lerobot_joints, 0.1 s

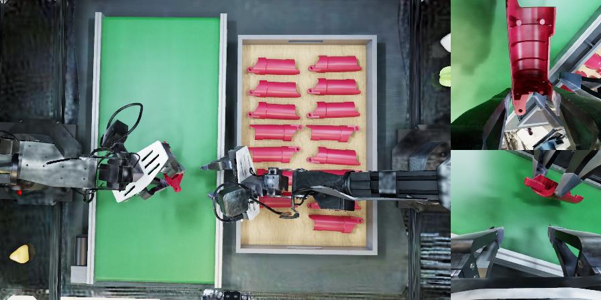R joints 4 15 32 11 -17 -28, -37 55 84, -2 85 -52, 94 19 28, 58. L joints -3 -16 47 1 29 -132, -25 128 113, -2 -49 -87, 60 -70 38, 38. Camera 10 -1 885, 3 3 -100, 2 -100 -3
{"right_j1.pos": 4.5, "right_j2.pos": 15.2, "right_j3.pos": 32.0, "right_j4.pos": 11.1, "right_j5.pos": -17.0, "right_j6.pos": -27.7, "right_grip.pos": 89, "left_j1.pos": -2.7, "left_j2.pos": -15.8, "left_j3.pos": 46.9, "left_j4.pos": 1.4, "left_j5.pos": 29.3, "left_j6.pos": -131.7, "left_grip.pos": 59}

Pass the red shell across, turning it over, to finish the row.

{"right_j1.pos": 4.0, "right_j2.pos": 16.4, "right_j3.pos": 36.8, "right_j4.pos": 12.7, "right_j5.pos": -29.9, "right_j6.pos": -31.5, "right_grip.pos": 91, "left_j1.pos": -4.8, "left_j2.pos": -17.0, "left_j3.pos": 50.3, "left_j4.pos": -1.5, "left_j5.pos": 16.1, "left_j6.pos": -132.4, "left_grip.pos": 0}
